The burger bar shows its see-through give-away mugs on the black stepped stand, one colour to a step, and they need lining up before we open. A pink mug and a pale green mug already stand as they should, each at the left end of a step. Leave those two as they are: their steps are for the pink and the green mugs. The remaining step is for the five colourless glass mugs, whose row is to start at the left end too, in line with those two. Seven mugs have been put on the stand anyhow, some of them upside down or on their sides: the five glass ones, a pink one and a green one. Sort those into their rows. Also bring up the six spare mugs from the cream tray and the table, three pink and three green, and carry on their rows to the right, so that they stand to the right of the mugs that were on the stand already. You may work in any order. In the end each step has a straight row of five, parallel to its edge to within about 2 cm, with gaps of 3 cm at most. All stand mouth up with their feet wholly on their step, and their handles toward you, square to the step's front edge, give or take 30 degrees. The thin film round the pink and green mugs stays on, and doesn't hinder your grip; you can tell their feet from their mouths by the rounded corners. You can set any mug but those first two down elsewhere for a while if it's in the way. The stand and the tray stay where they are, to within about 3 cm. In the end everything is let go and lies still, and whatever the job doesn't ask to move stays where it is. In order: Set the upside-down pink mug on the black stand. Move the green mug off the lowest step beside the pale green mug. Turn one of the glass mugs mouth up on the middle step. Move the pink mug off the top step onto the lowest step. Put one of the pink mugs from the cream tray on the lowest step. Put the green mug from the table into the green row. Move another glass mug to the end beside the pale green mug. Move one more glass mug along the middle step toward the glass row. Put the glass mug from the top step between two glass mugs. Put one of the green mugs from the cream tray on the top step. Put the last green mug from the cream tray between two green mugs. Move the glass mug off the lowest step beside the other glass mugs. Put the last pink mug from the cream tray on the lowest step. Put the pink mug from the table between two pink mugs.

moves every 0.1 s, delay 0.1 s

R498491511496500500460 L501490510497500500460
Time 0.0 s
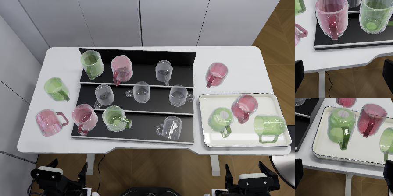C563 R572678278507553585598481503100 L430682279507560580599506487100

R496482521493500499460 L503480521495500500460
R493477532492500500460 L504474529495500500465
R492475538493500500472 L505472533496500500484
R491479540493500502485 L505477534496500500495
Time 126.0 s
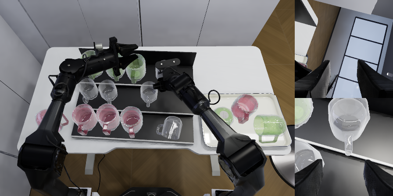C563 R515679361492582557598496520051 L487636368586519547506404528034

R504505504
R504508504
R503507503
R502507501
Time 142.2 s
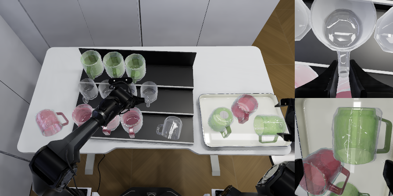C563 R621685321500595532500532405099 L476693344497592539600501504013

R511515493496501500500 L499501502
R511515494496501500500 L500501500
R510516494496501500500
R510517495497501500500
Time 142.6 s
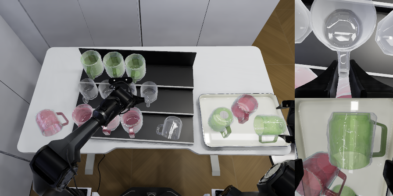C563 R623687320500595530499530405099 L476694344497592539600501505013

R508515496
R506513496
R504512496
R504512496
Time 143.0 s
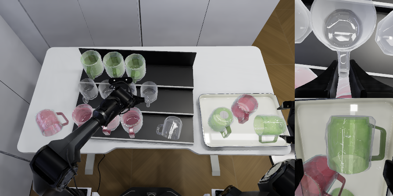C563 R624688320501595530499530405099 L476694344497592539600502505013

R504512496
R504512496497500500500
R503509496
R502505498
R501502499
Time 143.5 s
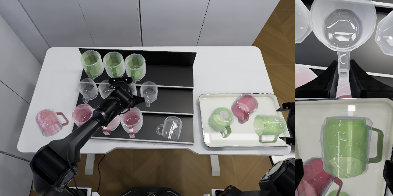C563 R625690319500596528499528404099 L476694344497592539600502505013

hold
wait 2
R500512504 L500501500500500500522
R501524508 L500501500500500500522
R501532511 L500500500500500500516
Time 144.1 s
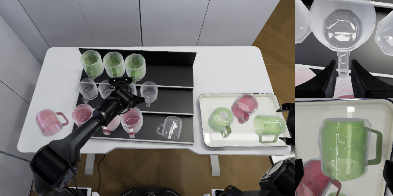C563 R625693319501596528499528404099 L476694344497592539600501504025

R500534513500498500500
R499532514 L500493496
R499529514 L500486492
R498523513 L505477489497506497500
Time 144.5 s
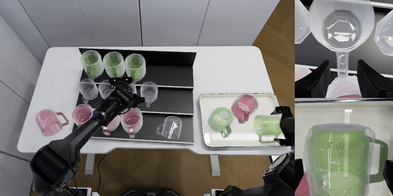C563 R627706322501597526500526403099 L476693344497592539600502504034

R498519511501499501500 L510470487495512493500
R497513509 L519472488494518489500
R497509507 L525477490495520487500
R497504506501500500460 L531482492497521486500
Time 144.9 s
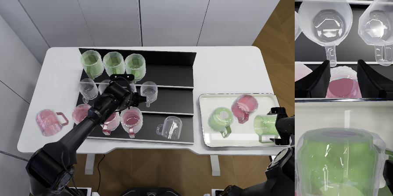C563 R627711324501597526501526403099 L481685341509593535599494491034

R497502505501500500460 L535484493498521485500
R496501504501500501460 L539484495500521484500
R496500503501500501460 L543485498502520484500
R496500503501500501460 L545486500504519483500
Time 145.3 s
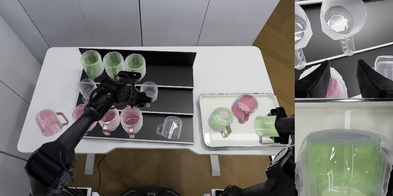C563 R627712324501597526501526403085 L493680338534590527591476466034

R496500503 L545487501505518483500
R496494503 L545485502507517482500
R497488502 L545483502508516481500
R497477502 L543481504510514480500
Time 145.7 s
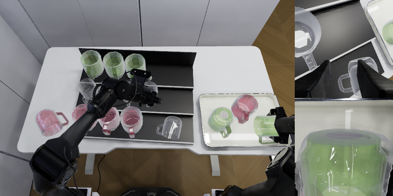C563 R626712325501596526501526404085 L505677337552582523579464450034

R499466500 L541479506511513480500
R500461500 L537477507513511480500
R500462500 L533478507515509480500
R501473498 L526478507515505482500
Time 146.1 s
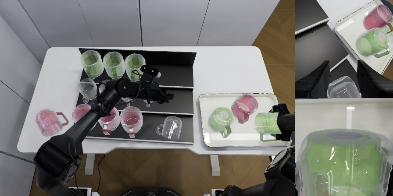C563 R626705325499596527500527404085 L517671339572565524562456435034

R501482498 L519481506513502485500
R501488498 L514484505511500488500
R502489498 L509488503508500492500
R502489499 L507489502507499493500
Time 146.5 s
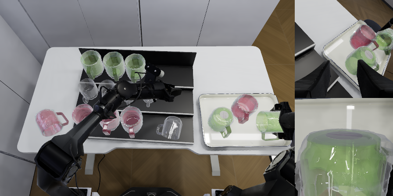C563 R625702325498596527500527404085 L524666341582549530553457427034

R502489499 L506490502506499494500
R502491499 L506490502505498494500
R501495499 L506489501505498495500
R501498500 L506493501504498496500
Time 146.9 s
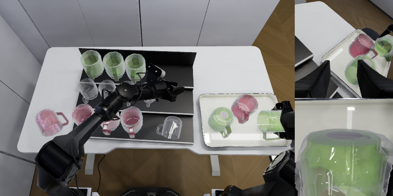C563 R626699325500596527500527404085 L527663343584542535551459424034

L507495501503499497500
L504497501
L502498500
hold
